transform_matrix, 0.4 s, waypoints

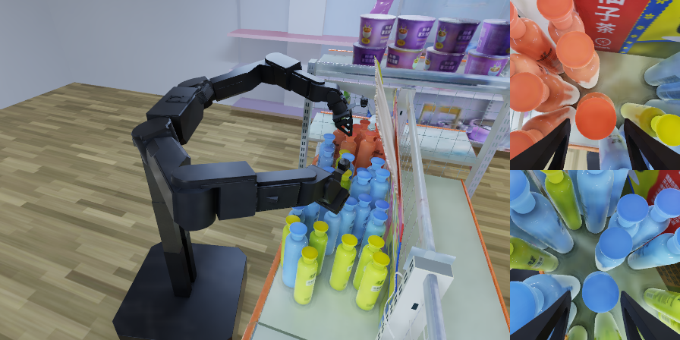R 644 -267 195, 36 47 -81, 79 -62 -1, 51. L 742 158 225, 51 -5 -86, -10 -100 -1, 54. Base. Camera 502 -959 770, -10 82 -56, 99 12 0
right matrix: 0.504 0.786 0.359 0.644 0.630 -0.619 0.469 -0.267 0.590 -0.011 -0.807 0.195; gripper: 0.051
left matrix: 0.855 -0.099 0.509 0.742 -0.088 -0.995 -0.046 0.158 0.511 -0.006 -0.860 0.225; gripper: 0.054
base: 0.000 0.000 0.000

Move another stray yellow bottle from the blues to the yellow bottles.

right matrix: 0.529 0.777 0.340 0.658 0.649 -0.629 0.427 -0.232 0.546 -0.005 -0.838 0.228
left matrix: 0.864 -0.124 0.489 0.709 -0.106 -0.992 -0.065 0.176 0.493 0.004 -0.870 0.262; gripper: 0.056
